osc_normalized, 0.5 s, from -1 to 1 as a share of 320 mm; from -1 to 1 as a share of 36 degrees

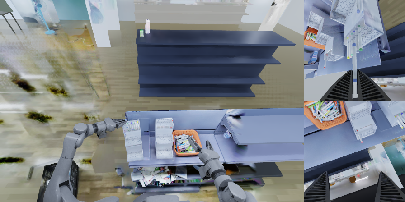R 347 -260 547, 93 3 -36, 10 94 32, 119. L 580 219 440, 57 -66 -49, 76 65 1, 9. Camera -58 57 1309, 70 -5 -71, -5 -100 2

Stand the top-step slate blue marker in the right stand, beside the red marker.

[0.000, 0.000, 0.000, 0.000, 0.000, 0.000, -0.98, 0.038, -0.395, -0.013, 0.005, 0.014, -0.069, 0.94]
